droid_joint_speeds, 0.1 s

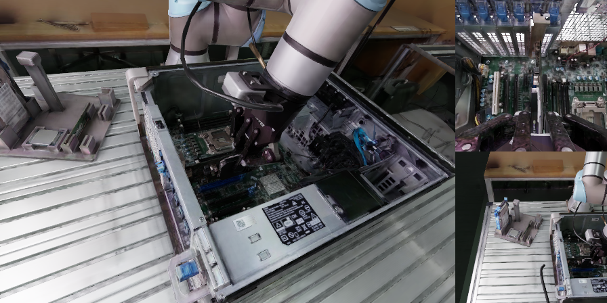R joints 74 -86 123 -130 -105 -106, 456 -61 98, -3 -25 -97, -100 0 3, 17. Camera 661 -231 412, -55 39 -74, 42 89 15

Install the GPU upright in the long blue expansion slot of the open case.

[-0.01, -0.01, 0.06, -0.12, -0.03, -0.01, 1.00]
